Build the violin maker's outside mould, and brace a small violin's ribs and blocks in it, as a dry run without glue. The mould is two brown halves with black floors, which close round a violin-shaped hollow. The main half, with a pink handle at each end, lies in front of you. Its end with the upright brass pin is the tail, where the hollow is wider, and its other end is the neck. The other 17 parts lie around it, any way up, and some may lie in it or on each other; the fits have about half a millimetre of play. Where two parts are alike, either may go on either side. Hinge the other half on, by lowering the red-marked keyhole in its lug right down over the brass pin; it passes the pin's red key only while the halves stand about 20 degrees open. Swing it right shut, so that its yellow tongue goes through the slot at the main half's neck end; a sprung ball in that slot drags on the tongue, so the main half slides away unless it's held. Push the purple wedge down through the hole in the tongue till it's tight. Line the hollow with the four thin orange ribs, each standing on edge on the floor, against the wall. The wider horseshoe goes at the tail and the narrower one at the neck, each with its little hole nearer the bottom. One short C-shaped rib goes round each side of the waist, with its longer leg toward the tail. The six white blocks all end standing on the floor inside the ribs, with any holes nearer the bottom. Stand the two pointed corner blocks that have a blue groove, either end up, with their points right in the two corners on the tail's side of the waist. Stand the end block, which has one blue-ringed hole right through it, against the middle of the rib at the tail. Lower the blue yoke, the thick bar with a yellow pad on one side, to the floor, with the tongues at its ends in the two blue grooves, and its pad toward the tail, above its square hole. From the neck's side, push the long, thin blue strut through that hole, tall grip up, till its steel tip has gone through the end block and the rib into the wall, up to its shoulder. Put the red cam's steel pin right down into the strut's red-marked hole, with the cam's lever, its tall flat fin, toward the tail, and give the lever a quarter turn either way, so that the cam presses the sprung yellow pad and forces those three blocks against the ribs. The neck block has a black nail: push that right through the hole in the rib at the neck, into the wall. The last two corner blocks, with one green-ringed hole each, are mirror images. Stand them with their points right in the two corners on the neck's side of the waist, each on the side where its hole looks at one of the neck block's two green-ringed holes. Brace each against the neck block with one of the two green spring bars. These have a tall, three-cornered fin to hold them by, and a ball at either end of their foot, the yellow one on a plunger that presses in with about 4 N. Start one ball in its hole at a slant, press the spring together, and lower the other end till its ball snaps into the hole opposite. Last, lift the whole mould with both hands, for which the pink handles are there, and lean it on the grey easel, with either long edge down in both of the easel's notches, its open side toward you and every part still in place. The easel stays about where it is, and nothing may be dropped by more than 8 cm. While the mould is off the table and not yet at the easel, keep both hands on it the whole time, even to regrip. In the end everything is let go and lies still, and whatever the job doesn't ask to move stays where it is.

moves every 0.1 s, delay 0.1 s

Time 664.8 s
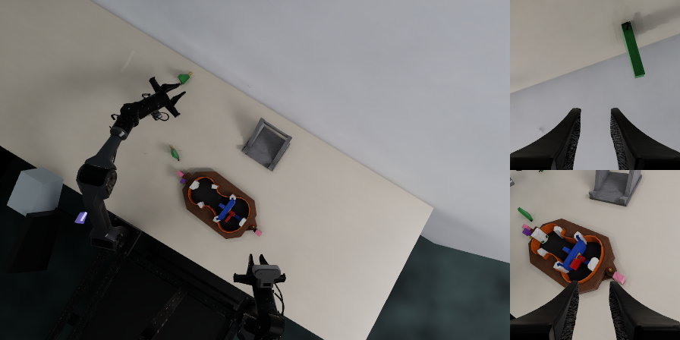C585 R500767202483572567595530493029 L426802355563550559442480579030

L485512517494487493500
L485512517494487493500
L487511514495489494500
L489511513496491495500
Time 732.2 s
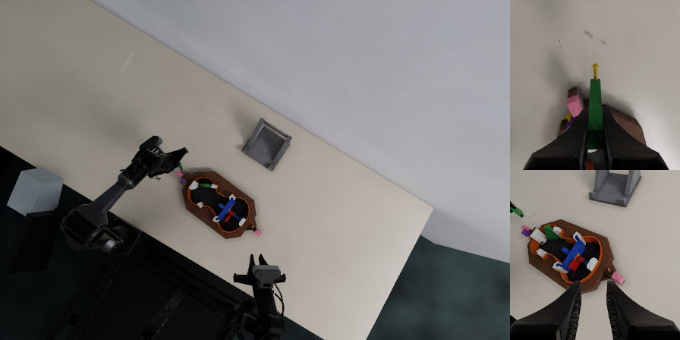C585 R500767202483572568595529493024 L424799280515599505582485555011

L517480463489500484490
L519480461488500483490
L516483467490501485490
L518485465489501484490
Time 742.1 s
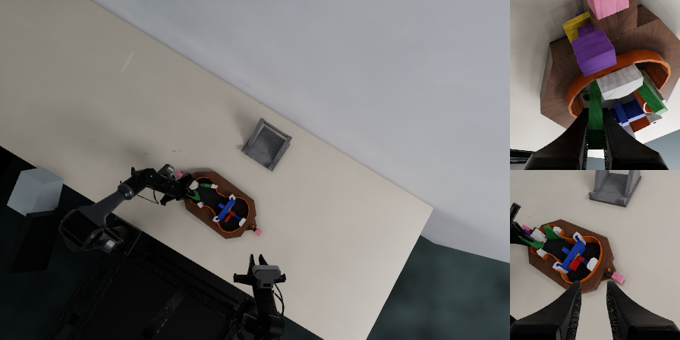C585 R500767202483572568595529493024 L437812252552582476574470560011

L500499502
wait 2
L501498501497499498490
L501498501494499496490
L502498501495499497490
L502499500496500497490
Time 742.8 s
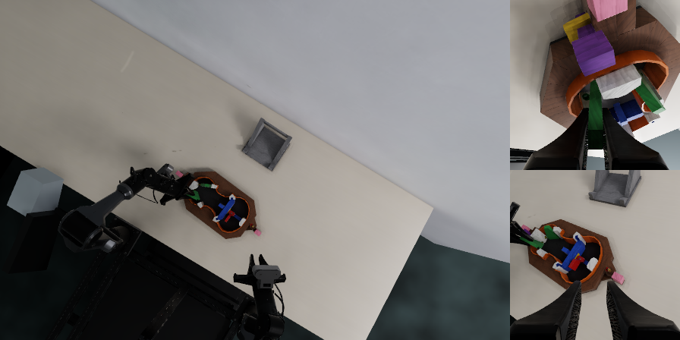C585 R500767202483572568595529493024 L436812253553581476573470561011

L502499500497500498490
L501499500497501498490
L500499500497501499490
L499499500497501499490
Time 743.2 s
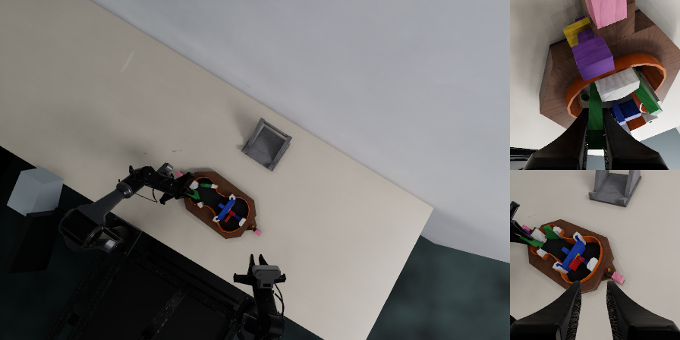C585 R500767202483572568595529493024 L436812254554581475573470562011

hold
L499500500499500499490
L501500501
L502500501500501500490
L503500501
L504500502501500501490
L503500502502500501490
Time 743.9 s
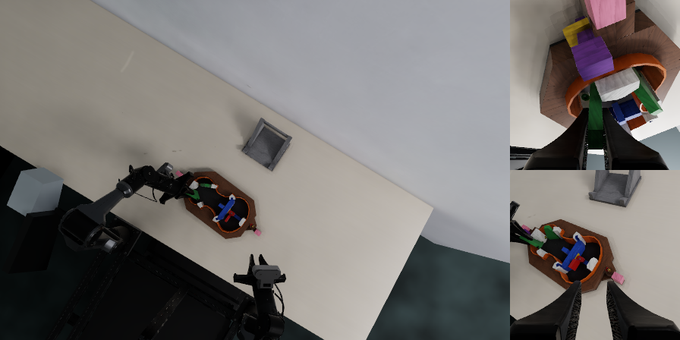C585 R500767202483572568595529493024 L436812254554580475573471562011

L502500502503500501490
L501500501503500501490
L501500500503500501490
hold
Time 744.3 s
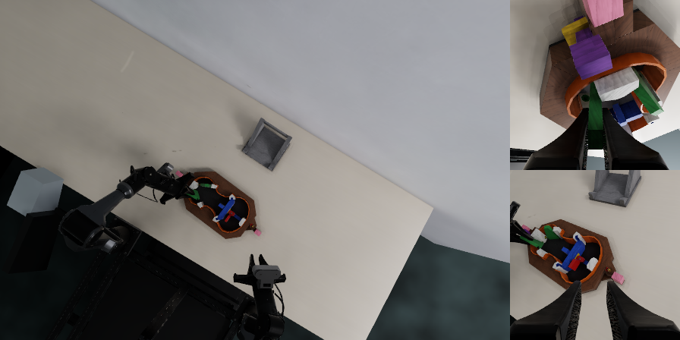C585 R500767202483572568595529493024 L436812253552582476574471561011

hold
hold
hold
hold
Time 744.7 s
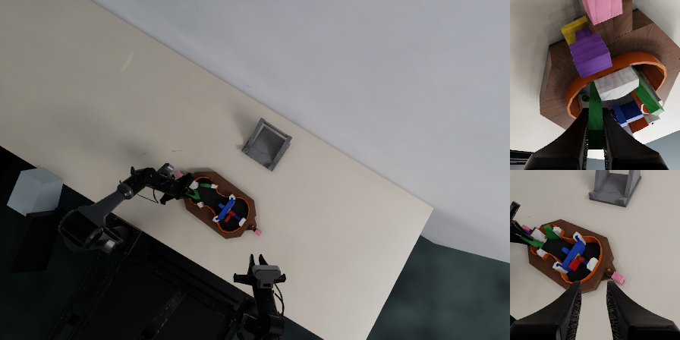C585 R500767202483572568595529493024 L436812253552582477574470560011

hold
L500500500502500501490
L501501499504500502490
L501501498506500502490
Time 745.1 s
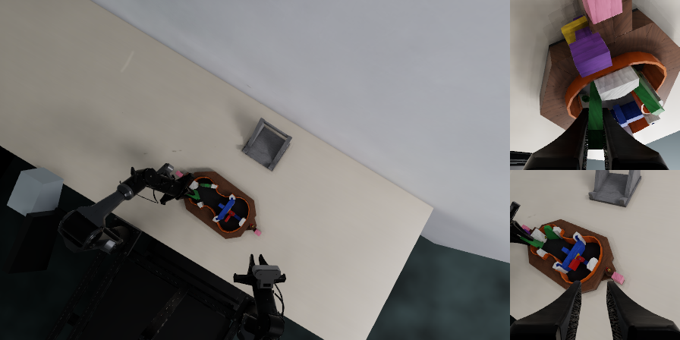C585 R500767202483572568595529493024 L436812253551583478574470560011

L501501498506500502490
L501501499505500503490
L501501500503501503490
L501500500503501504490
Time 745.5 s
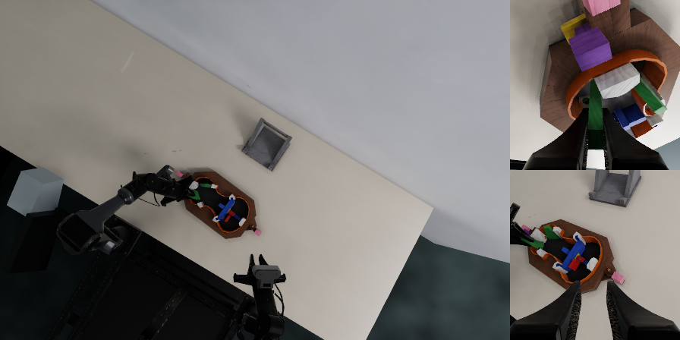C585 R500767202483572568595529493024 L437812252549585483575468558011

L502500500502501504490
L502500500502501504490
L502500500502502503490
L501500500502502503490
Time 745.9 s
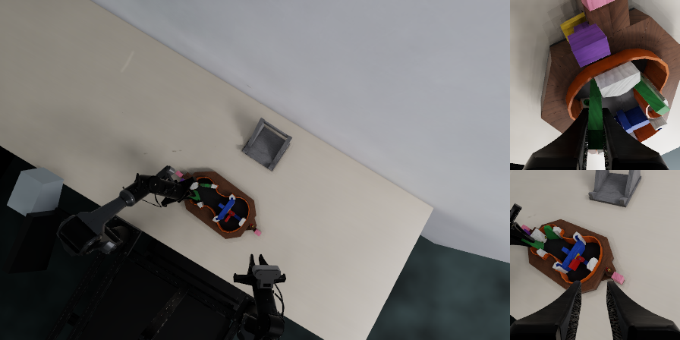C585 R500767202483572568595529493024 L437812252546588484577470556011

L501500500502502503490
L502500501502501504490
L502500501502501504490
L502500500502501504490
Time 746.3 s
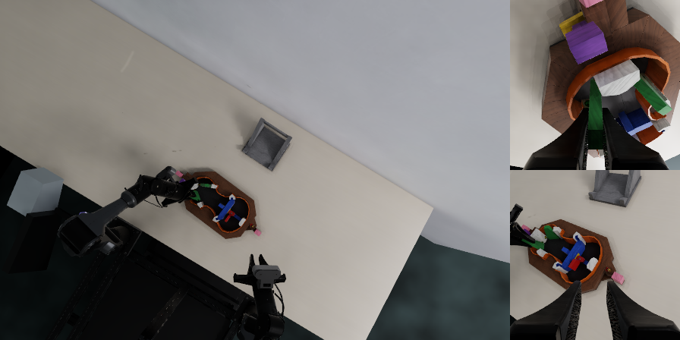C585 R500767202483572568595529493024 L437812252542589486579471555011

L502501500502502504490
L501501501502502504490
L501501501502502504490
L502501501502501503490
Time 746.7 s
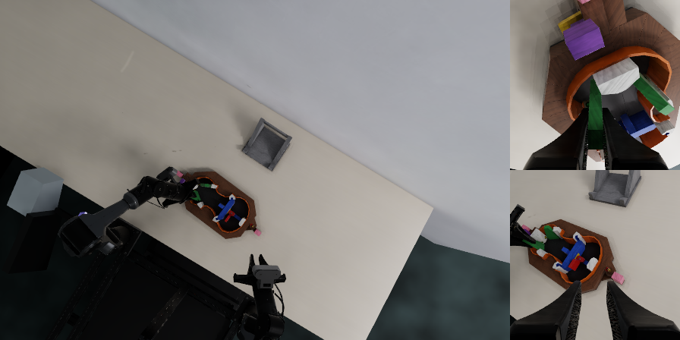C585 R500767202483572568595529493024 L438813252539591487580473553011

L502501501502502504490
L502502502502502504490
L502502502502502504490
L502502501502502504490
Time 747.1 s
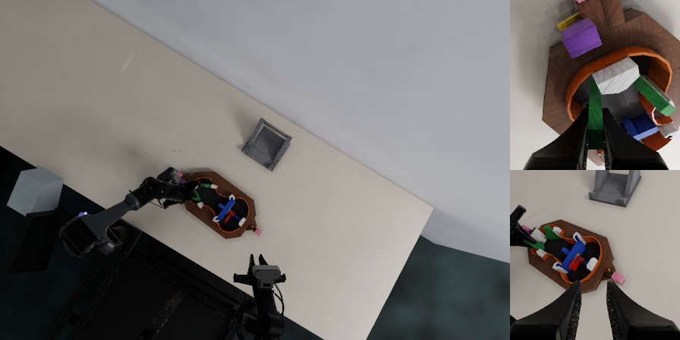C585 R500767202483572568595529493024 L438813252536593489582475552011

L501502501502502504490
L501502502502502504490
L502502502502502504490
L502502502502502505490
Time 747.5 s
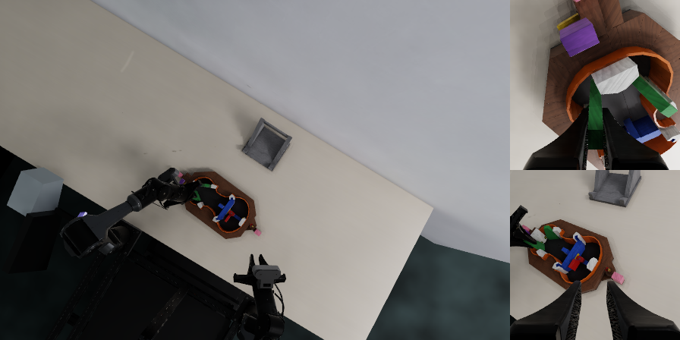C585 R500767202483572568595529493024 L438813251532594491583477551011

L502502502502503505490
L501502501502503505490
L501502501502502504490
L501502501502502504490
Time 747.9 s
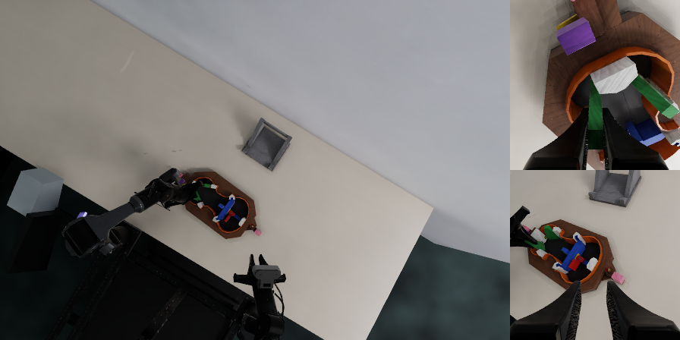C585 R500767202483572568595529493024 L438813251529595492584479550011

L501502502502502505490
L501502501502502505490
L502502501502502505490
L501502502502502505490
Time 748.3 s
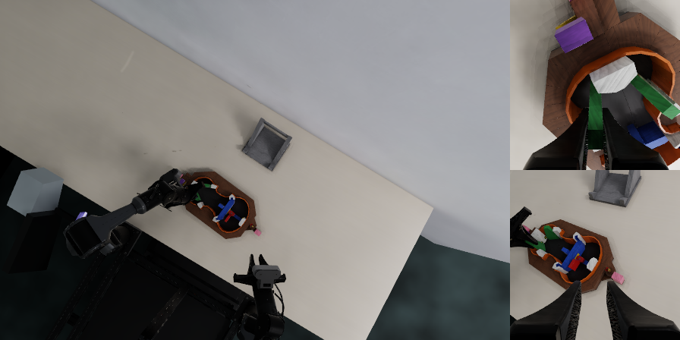C585 R500767202483572568595529493024 L438814251525597495585481549011

L501502502502503505490
L501502501502503505490
L501502501502502506490
L501502501502502506490
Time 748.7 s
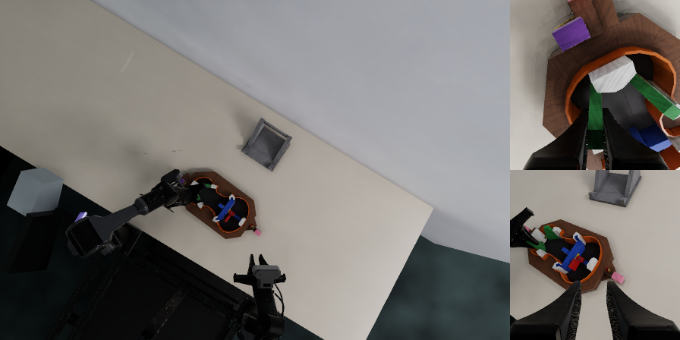C585 R500767202483572568595529493024 L438814251522598496586483548011

L501502501502502506490
L501502502502502506490
L501502501502502506490
L501502501502502506490
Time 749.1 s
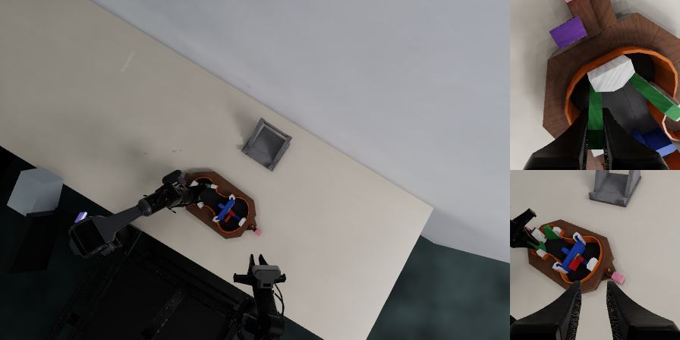C585 R500767202483572568595529493024 L439814251516599499588486546011

L501502501503502506490
L501502501503502506490
L501502502503502506490
L501502501502502506490
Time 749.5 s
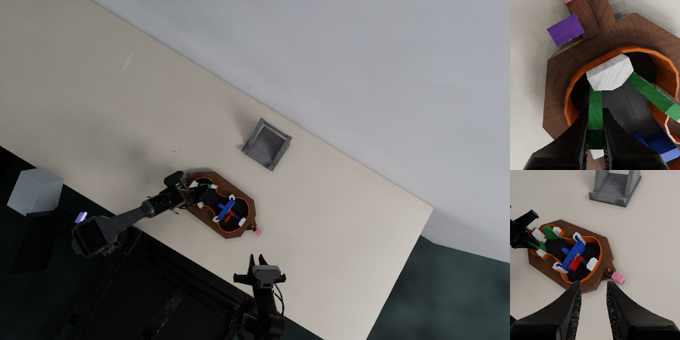C585 R500767202483572568595529493024 L439815251512599501589489545011

L501502501502502506490
L501502502503502507490
L501503501503502507490
L501503501503501507490
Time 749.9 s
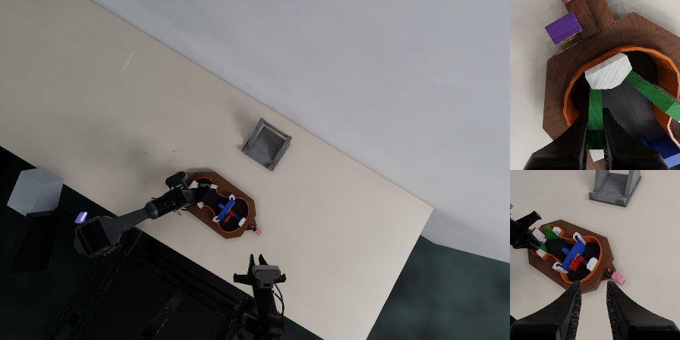C585 R500767202483572568595529493024 L439815251507600504589492544011

L501503501503501507490
L502503501503501508490
L501503502503501508490
L501503501504501507490
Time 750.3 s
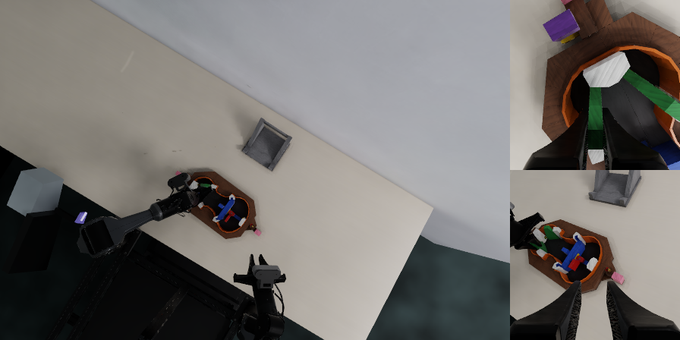C585 R500767202483572568595529493024 L440816251501600507590496544011

L501503501504501506490
L500503501504501505490
L500503501504501505490
L501503501504501504490
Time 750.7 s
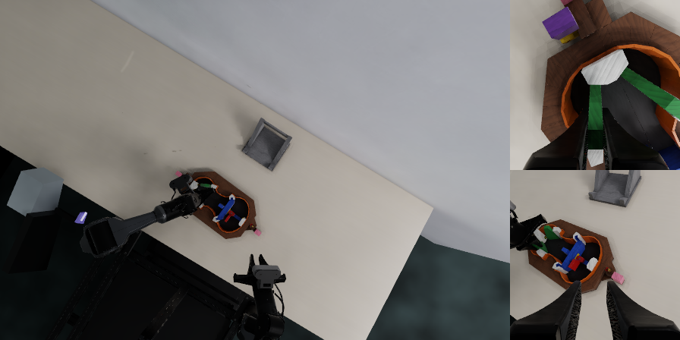C585 R500767202483572568595529493024 L440816251497599510590498543011

L501503500505501504490
L502503500504501504490
L501503500503501503490
L500504499501501503490
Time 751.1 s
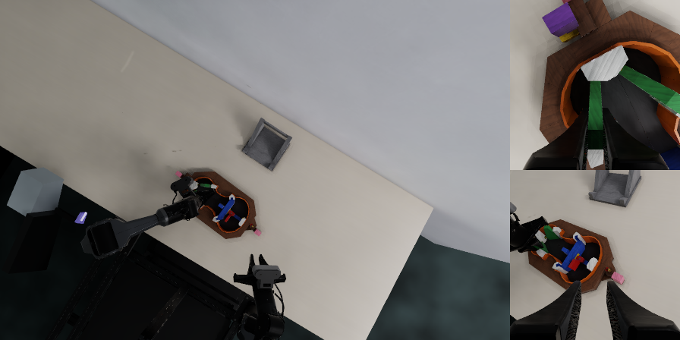C585 R500767202483572568595529493024 L440817250495599514590499543011

L499506500501501504490
L497508500500500505490
L495509500500500505490
L494511500499500505490
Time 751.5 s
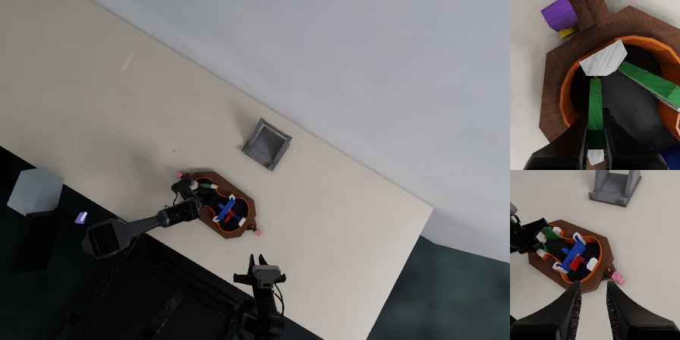C585 R500767202483572568595529493024 L441817249494599515591499542011

L493513499499500506490
L492513499499500506490
L492512499499500506490
L493512500499500506490
L493512499499500506490
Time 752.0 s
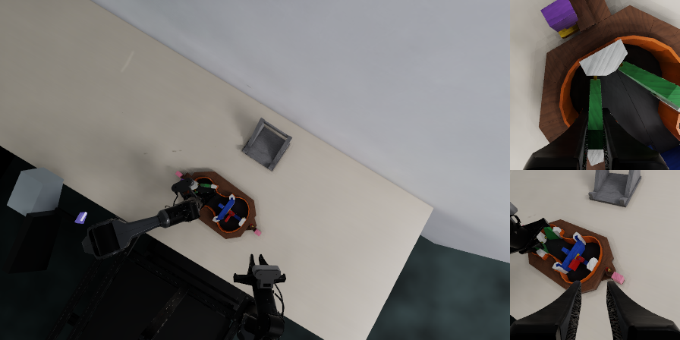C585 R500767202483572568595529493024 L441817249494599515590499543011

L494509500499500505490
L495507501499500504490
L496505502500500503490
L498504501
L498503501
L498502502500501502490
L499502502
L499503502
L498503501
L498503501
L498503501
L498503501
L498503501
L498502501
L499502501
L499502501
L500502501
L500502502
L500502502
L500502501
L500502501
L500502501
L500502501
L500502501
L499502501
L499502501
L499502501
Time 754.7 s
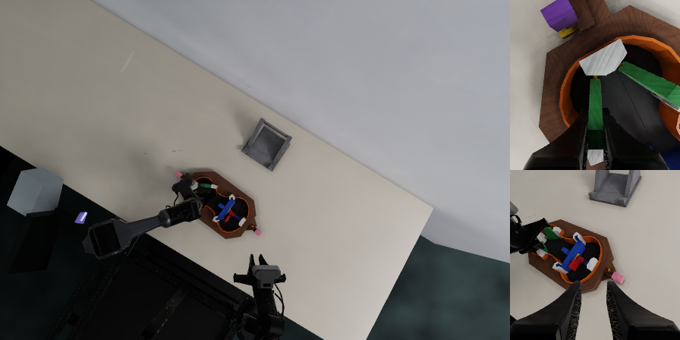C585 R500767202483572568595529493024 L441817249493599515590500543011

L499502501
L500500500
L501499500500500499490
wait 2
L500500500500500500515
L500500500500500500515
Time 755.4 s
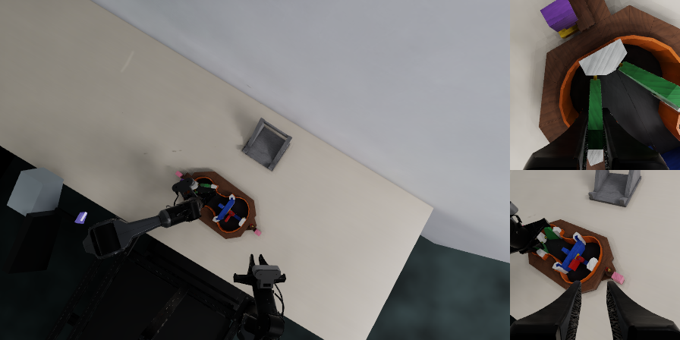C585 R500767202483572568595529493024 L441817249493599515591500543012

L500500500500500499512
hold
hold
L499498499
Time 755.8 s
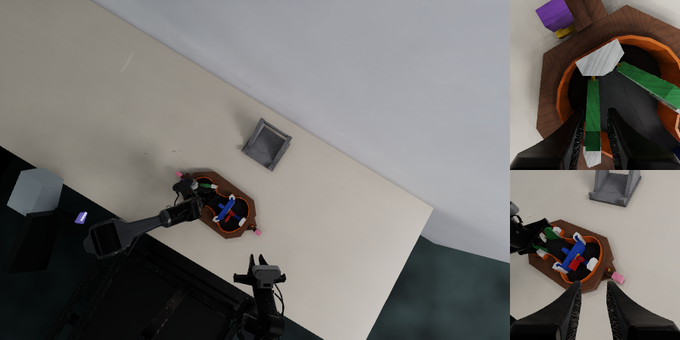C585 R500767202483572568595529493024 L441817250493599515591500542024

L499496498
L499494498
L500489497
L501485497
L501479496
L500475495
L499477494
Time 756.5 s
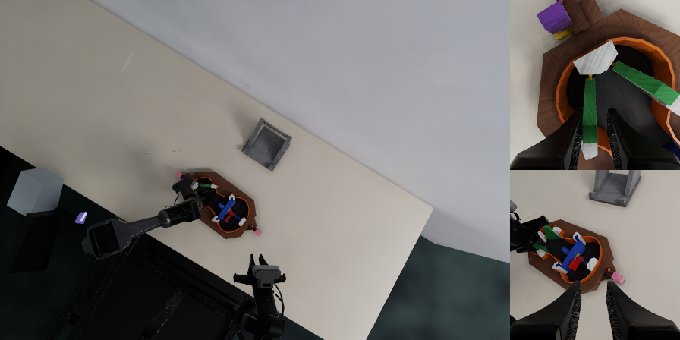C585 R500767202483572568595529493024 L442814250494599516591499542024

L499480493
R502502501497505505500 L498480497499505502500
R504505501494510511500 L497479500498511502500
R505507503492514515500 L495480503497518503500
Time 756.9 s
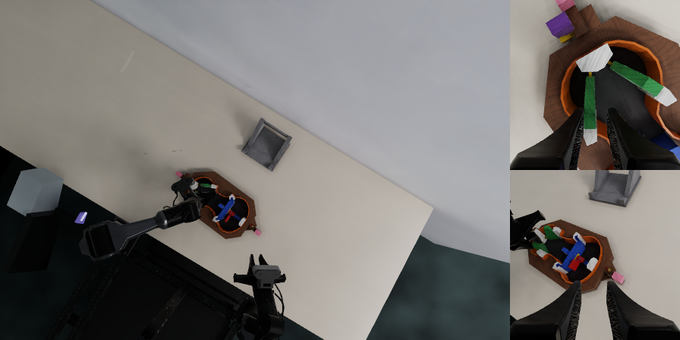C585 R501767202483572567595531491024 L442809250494598517592499539024

R505508504491515517500 L494483504497522504500
R504509506491516517500 L493487505496523504500
R504509506491516517500 L494489505496524504500
R504509507491516517508 L494489505496524504508
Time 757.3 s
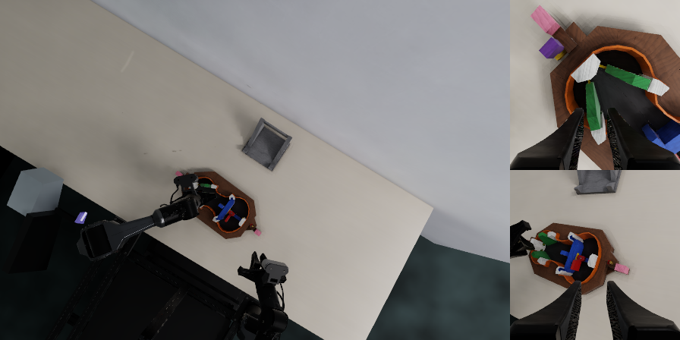C585 R502771203482576563585545471024 L441806253493598516599504515024

R504510507491516517508 L494490505497524504508
R503510507491517517505 L493490505497523503505
R503511506490517517500 L493491505496523503500
R503510506490517517500 L493491505496523503500
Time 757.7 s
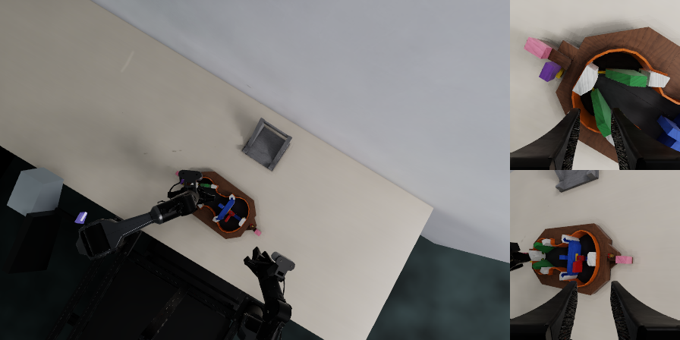C585 R504776205479579558569554451032 L440804256493599515599509487032

R503511507490517516500 L494492505496524503500
R502511506490517516500 L494492505496524503500
R502512506490517516500 L494492505496524503500
R503512506490518515500 L494492504496524503500
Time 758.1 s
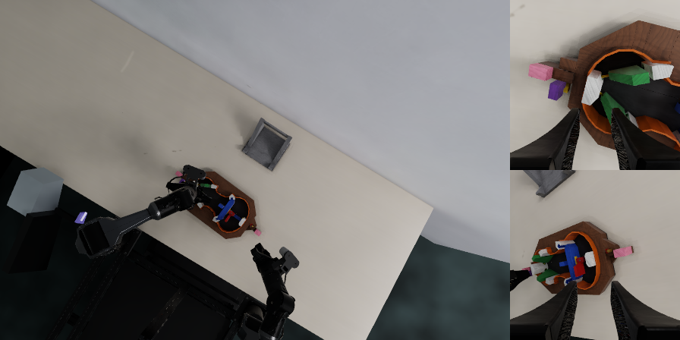C585 R505780207476582552548557434032 L438804259492599514591513460032

R503512506490518515500 L494493504496524503500
R503512506490518515500 L494493504496524502500
R503513507490518515500 L494493505496523502500
R503513507490518514500 L494493505496523502500
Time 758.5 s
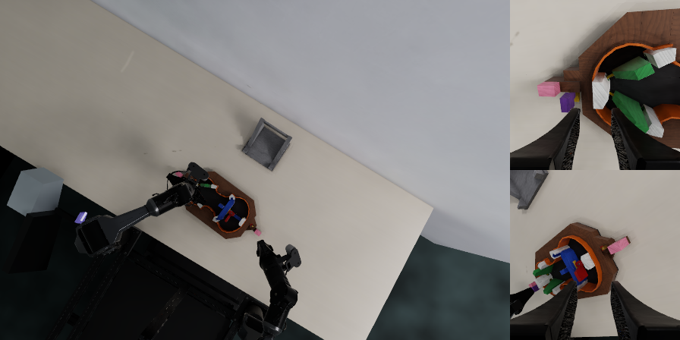C585 R505785208472584547525554420032 L436804261492599513575515436032

R503513507490518514500 L494493504496524502500
R503514507490519513500 L494494504496524502500
R503514507490519513500 L494494504496524502500
R503515507489519513500 L494495504496524502500
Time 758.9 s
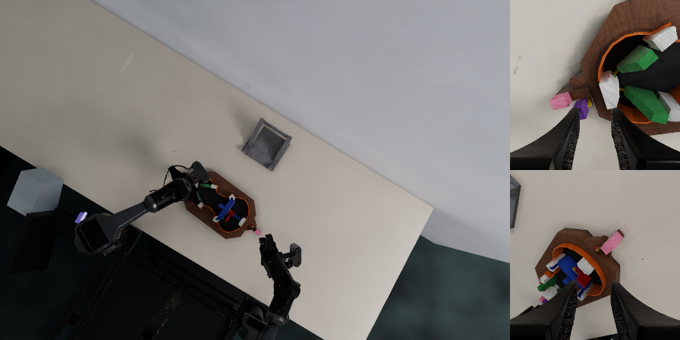C585 R505790209469585543501545411032 L434804264491599512554514417032

R502515506489519513500 L493495504496524502500
R502516506489520512500 L493496503496524502500
R502516506489520512500 L493496503496524502500
R501517506489519512500 L493497503496524501500
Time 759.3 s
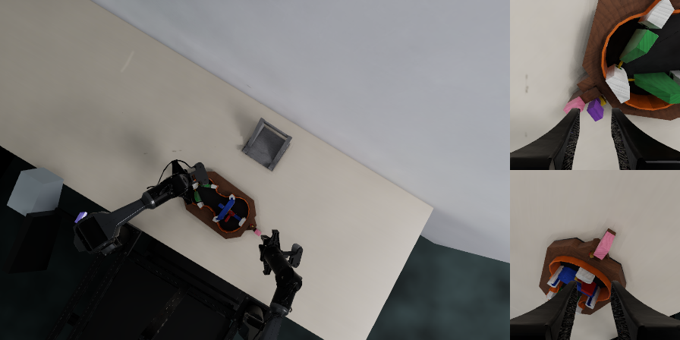C585 R505796210466586538477531408032 L432804267491599511528513405032

R499518506488518512500 L493498503495524501500
R498519506488519512500 L493499503495524501500
R498521505488519511500 L493499502495524502500
R496523506489518510500 L493500502496524502500
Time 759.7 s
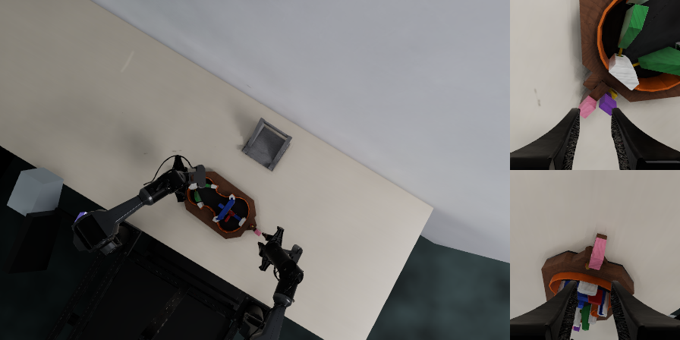C585 R505802211462586533456515411032 L430804269491599509500509400032

R494523505490515508500 L493501501496522501500
R494518503492510506500 L495501500496515500500
R494510501495506504500 L494503500496516501500
R495504500498502502500 L494504501496518501500
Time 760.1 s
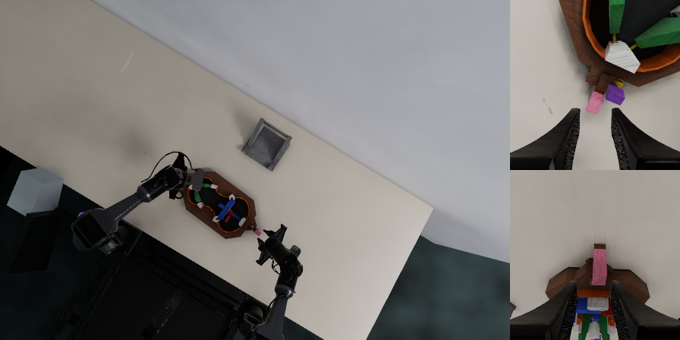C585 R505809213462587531441503419032 L427804271491599508476506403032

R496502500 L492506502496522501500
R496502499 L492507502496522501500
R496502498 L494507500496516501500
R496501498 L496507498496511500500
